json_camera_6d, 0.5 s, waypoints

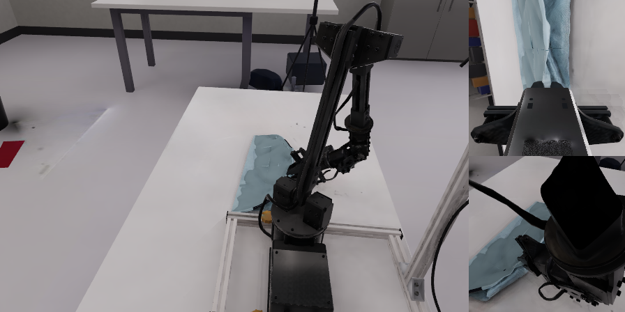R 135 38 771, -70 31 64, 61 73 31, 9. Camera 524, 0 -81 -59
{"arm": {"position": [0.135, 0.038, 0.771], "rotation": [0.370, -0.610, 0.701, 0.612, 0.728, 0.310], "gripper": 0.009}}

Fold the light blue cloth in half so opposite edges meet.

{"arm": {"position": [0.137, 0.040, 0.773], "rotation": [0.372, -0.606, 0.703, 0.609, 0.731, 0.307], "gripper": 0.022}}
